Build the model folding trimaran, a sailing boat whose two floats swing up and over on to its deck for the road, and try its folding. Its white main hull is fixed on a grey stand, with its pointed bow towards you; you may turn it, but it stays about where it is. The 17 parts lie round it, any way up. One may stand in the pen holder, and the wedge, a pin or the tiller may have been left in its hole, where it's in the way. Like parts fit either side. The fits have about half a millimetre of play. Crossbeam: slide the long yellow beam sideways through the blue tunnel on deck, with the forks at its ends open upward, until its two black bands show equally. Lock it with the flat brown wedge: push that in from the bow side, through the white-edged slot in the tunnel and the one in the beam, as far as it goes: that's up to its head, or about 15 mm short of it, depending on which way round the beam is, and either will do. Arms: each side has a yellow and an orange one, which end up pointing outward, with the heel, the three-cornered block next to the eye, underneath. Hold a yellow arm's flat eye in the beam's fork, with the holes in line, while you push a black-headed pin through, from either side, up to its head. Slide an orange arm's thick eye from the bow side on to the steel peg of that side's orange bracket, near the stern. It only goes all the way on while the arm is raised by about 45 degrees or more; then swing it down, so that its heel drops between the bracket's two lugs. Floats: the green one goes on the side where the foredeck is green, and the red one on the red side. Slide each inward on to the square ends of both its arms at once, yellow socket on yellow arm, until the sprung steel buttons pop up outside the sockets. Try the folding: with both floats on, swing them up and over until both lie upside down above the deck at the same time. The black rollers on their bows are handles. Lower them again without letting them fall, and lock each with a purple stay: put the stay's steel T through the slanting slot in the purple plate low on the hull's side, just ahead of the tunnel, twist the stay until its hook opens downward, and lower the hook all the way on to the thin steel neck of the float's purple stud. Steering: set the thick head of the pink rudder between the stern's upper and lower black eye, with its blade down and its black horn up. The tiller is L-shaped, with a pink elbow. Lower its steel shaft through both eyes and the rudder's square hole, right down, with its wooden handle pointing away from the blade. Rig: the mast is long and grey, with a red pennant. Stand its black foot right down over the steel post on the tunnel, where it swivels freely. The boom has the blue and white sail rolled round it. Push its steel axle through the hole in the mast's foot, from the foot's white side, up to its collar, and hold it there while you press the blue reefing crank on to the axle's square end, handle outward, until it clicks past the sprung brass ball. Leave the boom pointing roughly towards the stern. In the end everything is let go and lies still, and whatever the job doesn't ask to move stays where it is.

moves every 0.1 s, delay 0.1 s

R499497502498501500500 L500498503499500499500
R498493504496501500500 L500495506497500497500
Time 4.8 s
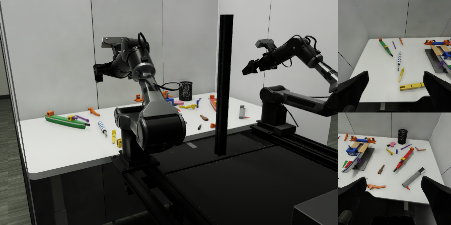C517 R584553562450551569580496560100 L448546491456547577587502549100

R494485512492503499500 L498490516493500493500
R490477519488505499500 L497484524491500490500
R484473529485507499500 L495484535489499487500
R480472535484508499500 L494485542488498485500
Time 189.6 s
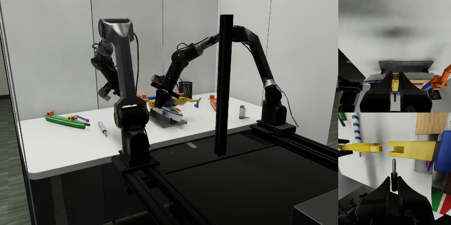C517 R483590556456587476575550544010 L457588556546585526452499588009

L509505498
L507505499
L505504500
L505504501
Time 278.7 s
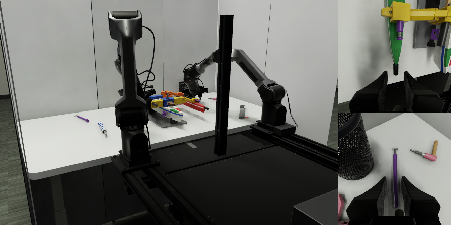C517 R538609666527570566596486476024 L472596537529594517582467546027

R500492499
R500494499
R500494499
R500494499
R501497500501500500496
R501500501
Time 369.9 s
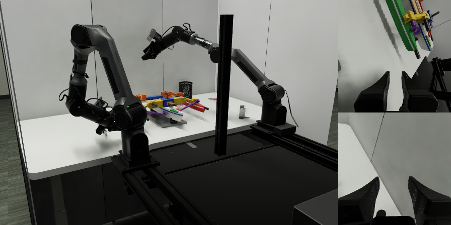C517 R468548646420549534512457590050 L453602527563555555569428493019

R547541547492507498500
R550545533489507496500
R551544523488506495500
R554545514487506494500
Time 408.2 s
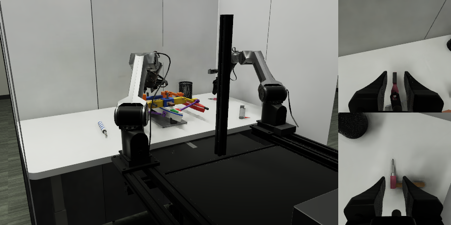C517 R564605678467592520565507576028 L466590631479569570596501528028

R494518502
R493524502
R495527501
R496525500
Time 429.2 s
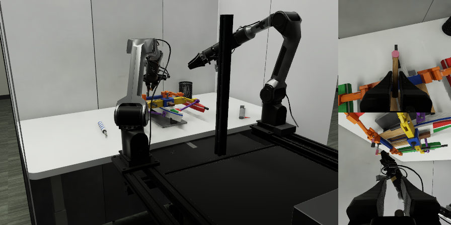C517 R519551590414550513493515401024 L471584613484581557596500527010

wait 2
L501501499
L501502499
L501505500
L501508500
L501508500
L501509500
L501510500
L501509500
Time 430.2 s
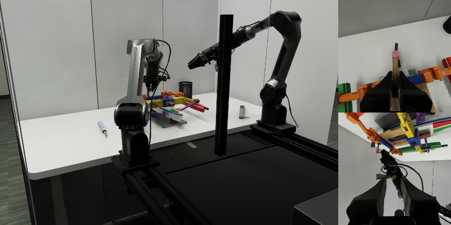C517 R519551590414550513493515401024 L471586612484581556596500527010

L501511500
L500511500
L500510500
L500510500
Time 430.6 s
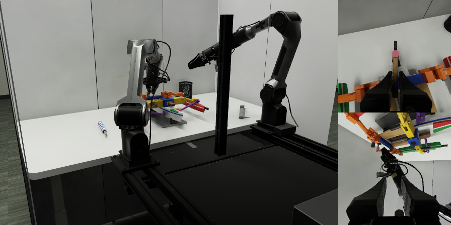C517 R519551590414550513493515401024 L471588612485581556596499527010

L500510501
L500508501
L500506500
L500504500
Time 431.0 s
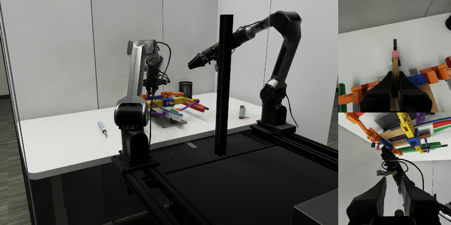C517 R519551590414550513493515401024 L471590613485581556596499527010

L500504500
L500503500
L500504500
L500504500
L500503500
L500503500
L500504500
L500503500
L500503500
L500503500
L500503500
L500503500
L500503500
L500503500
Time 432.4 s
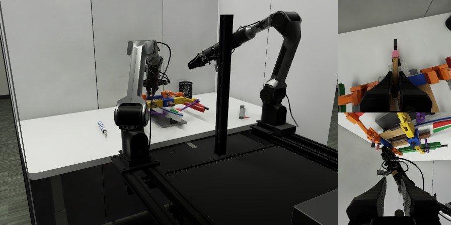C517 R519551590414550513493515401024 L471590613485581556596500527010

hold
hold
hold
L500501500500500500514
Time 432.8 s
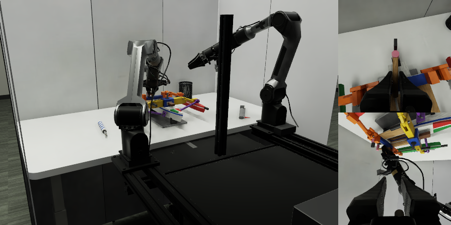C517 R519551590414550513493515401024 L471590613485581557596500527010

L500501500500500500508
hold
L500498500
L501498500
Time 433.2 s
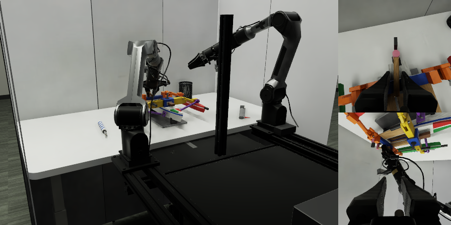C517 R519551590414550513493515401024 L471591612484581556596500527018

L501498500
L501498500
L501498500
L500498500
L500498500
L501498500
L501498500
L501498500
L501498500
L501498500
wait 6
R507497500500500499534 L501495498
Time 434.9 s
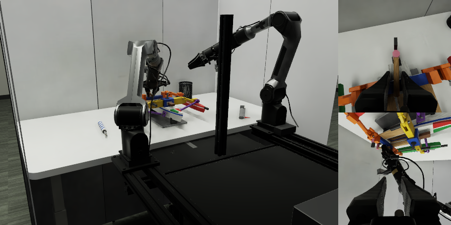C517 R519551590414550513494515401024 L471591612484581556596500527018

R514494499501500499534 L501492496
R529502506506498493520 L502489493
R541511514511495486500 L502487492
R546530527518490477500 L501490494
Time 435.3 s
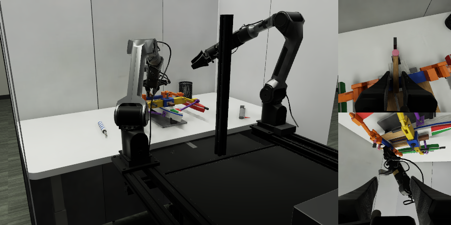C517 R526551592417554514496519402057 L472589611485581557596500526018

R545542536523484471500 L500494496
R545547543524479468500 L499498497
R547550546522477467500 L498500497
R553550544519474467500 L498499498
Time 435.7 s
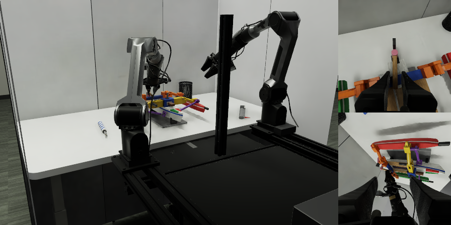C517 R541566603436575515525538411057 L472588610485581557597500526018

R557549541517472468500 L498499498
R561546538513470468500 L499498499
R564544535511469469500 L498498499
R567541532507468470500 L498498499
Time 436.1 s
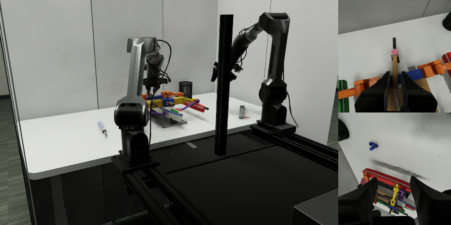C517 R560581615461591511563535431057 L472588610485581557597500526018

R570540529504467470500 L498498499
R571537526501468472500 L498498499
R571535523499468474500 L498498499
R556534517498475480500 L499498499
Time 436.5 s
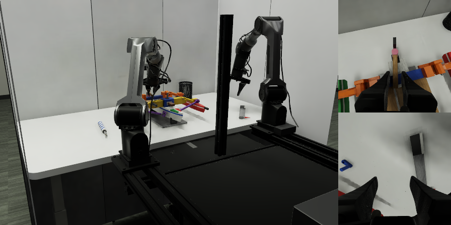C517 R585596623491600502592510463057 L472588610485581556596500526018

R541534513498481486500 L499498500
R522529509499489493500
R511523509501494497500
R505514507502498499500
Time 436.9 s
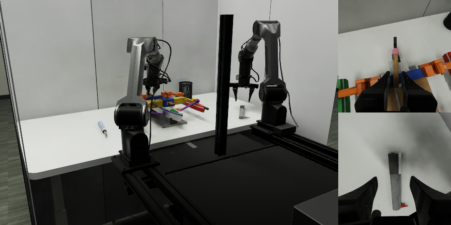C517 R592603624499600498597501474057 L472588610484581556596500526018

R503508505
R503505503
R503504503
R503504503
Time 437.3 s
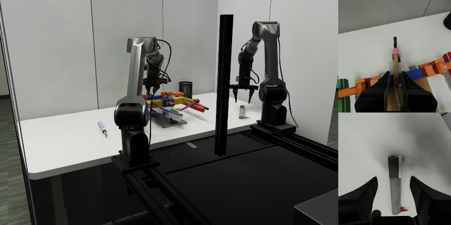C517 R592605624499600499597501474057 L472587610484581556596500527018

R503504503
R503504503
R503504503
R502503502
R501502502
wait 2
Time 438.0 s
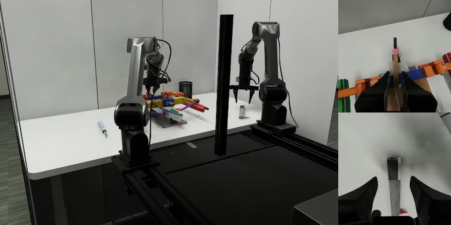C517 R592605625499600499597501474057 L472587610484581556596500527018

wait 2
R500507501
R501513501
R501520501500499500500
R501523500
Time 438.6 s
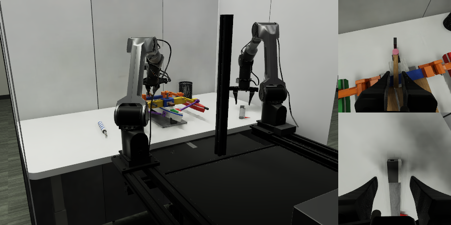C517 R593609625499600500597501475057 L472587610484581556596500527018

R500521500
R500517500
R500510500500500500460
R500505500500500500460
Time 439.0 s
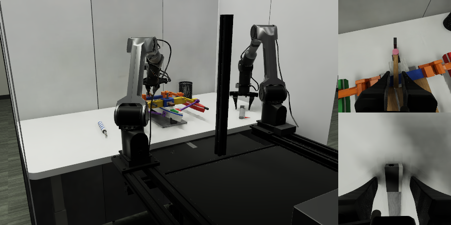C517 R593615625499600499597501476044 L472587610484581556596500527018

R500502499500500500460
R500501499500500500473
R500500499500500500473
R500500499500500500473
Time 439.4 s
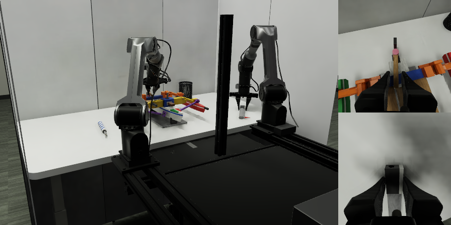C517 R593615625499600500597501476028 L472587610484581556596500527018

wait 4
R500493497 L500495496499500500500
R500484496499500500490 L500490493498500501500
R484469494500500503490 L507481481496500496517
R468455495501501507490 L514474472494501492517
R445451494502501512490 L533468460493505481510
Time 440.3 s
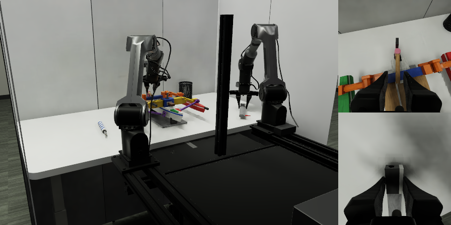C517 R591609624498600500597502476028 L472581606486583554596497529033

R427452494504502517490 L548466453493507472500
R418453491504503520490 L558461452495510467500
R417454488504503521490 L559457454497511466500
R419452483502502522490 L556452458500512468500
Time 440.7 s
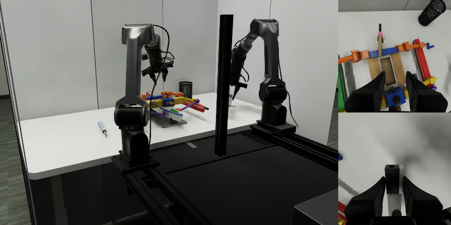C517 R568596622481598505595520476028 L489567592518584550592467522035

R420450479501501523490 L553450460502512469500
R423448473499501523490 L544454466503511474500
R425446469498500523490 L536460472503510477500
R429444463497499523490 L524472480503507484500
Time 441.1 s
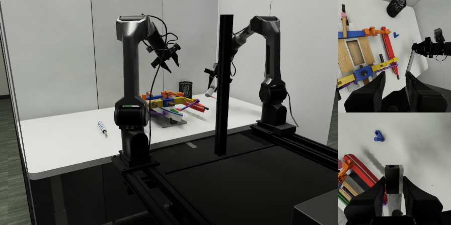C517 R544582614459591506588541476028 L504550581549572550578439511035

R432443459496498523490 L517482486502505489500
R437442455495497523490 L509493492501503495500
R442441452494496523490 L505500496500502498500
R452446455493496520490 L503503497
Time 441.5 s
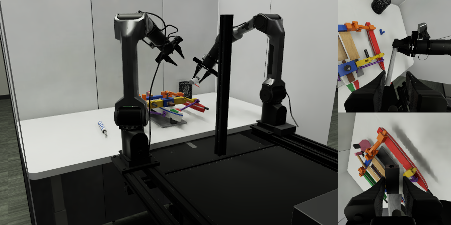C517 R525567602440580502578558476028 L508545578557566550573432507035

R460450459494496518490 L503504498
R472461469495497513490 L502504498
R480469477496498510490 L502504498
R488478486497498507490 L502504498
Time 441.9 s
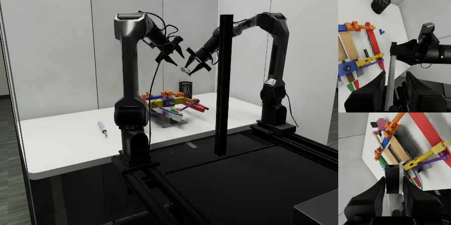C517 R515558592430572496570567475028 L508545578557566550573432507035

R492483491498499505490 L502504498
R494485493499499504490 L502504498
R494486494499499503490 L502503498
R494486494499499503490 L502502499
